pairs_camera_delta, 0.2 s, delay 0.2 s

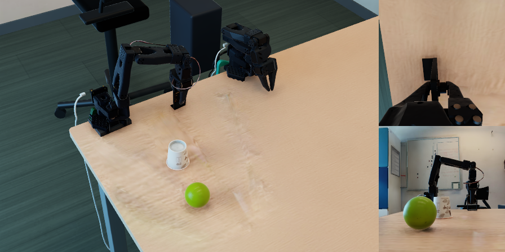R -28 -77 1498, -10 75 65, 56 58 -59, 18. Camera 998, 0 -74 -68

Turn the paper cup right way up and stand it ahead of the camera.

position x=+6 y=-6 z=-4 rotation rx=+0.9 ry=+1.5 rz=-1.6 grip=-1
